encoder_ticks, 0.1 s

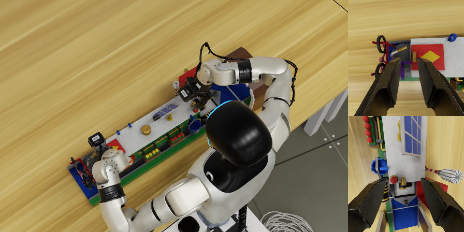R joints -60 -60 62 -18 24 54 51, 290 -117 151, 17 25 -95, 99 -6 16, 54. L joints -19 50 -4 -14 -102 73 59, 310 203 150, 59 -2 -81, -6 -100 -1, 24. Camera -308 417 1554, 37 -29 -88, -62 -79 0
1360,1370,2755,1844,2321,2660,2628,54,1827,2611,2007,1885,883,2875,2716,24

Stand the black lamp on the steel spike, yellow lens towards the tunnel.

1393,1323,2759,1877,2306,2579,2641,54,1827,2611,2007,1885,883,2875,2716,23
